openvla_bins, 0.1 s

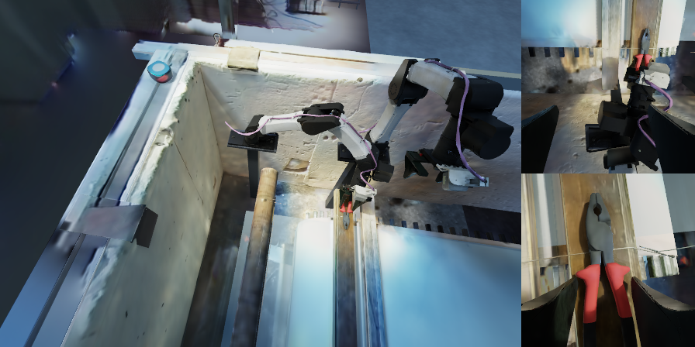R 359 139 1026, -28 95 10, -96 -29 5, 52. L 463 13 706, -6 82 56, -99 -11 6, 87. Camera 1549, 1 -48 -88

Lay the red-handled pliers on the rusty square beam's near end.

127 127 127 128 127 130 47 128 128 128 128 128 128 255
